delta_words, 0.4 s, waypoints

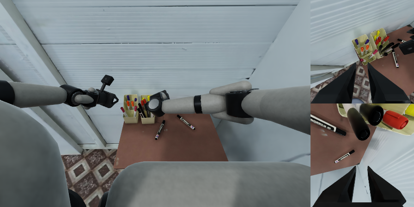R 72 511 489, 38 81 44, -26 -36 90, 30. L -219 438 456, 31 71 64, 90 0 -43, 29. Base. Camera 665, 0 72 70, 100 0 0

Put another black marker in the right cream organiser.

R right 56 down 30 near 2 tipnear 4 cw 21 tipleft 12 open 1 L right 0 open 1
